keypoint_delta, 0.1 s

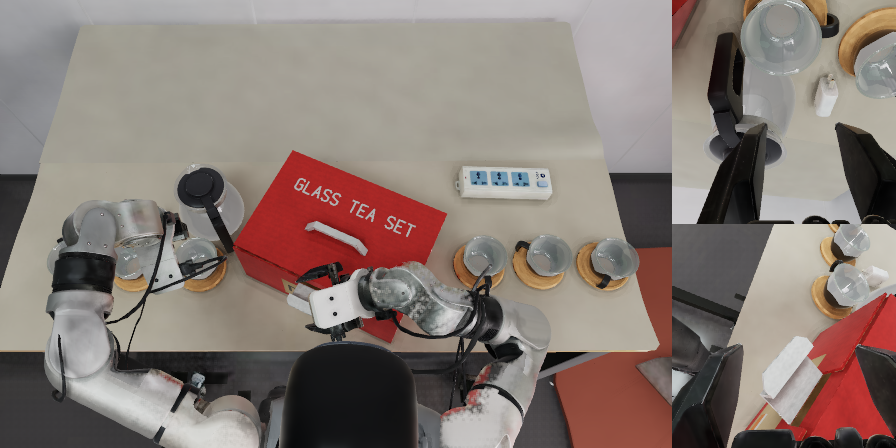R -48 707 209, -80 60 6, -24 -40 89, 63. L -273 710 317, -9 94 33, -96 0 -27, 40. Camera 876, -1 90 43, 100 1 0

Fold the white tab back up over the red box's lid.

R487515506515514494501508497 L500500500496500499504500501
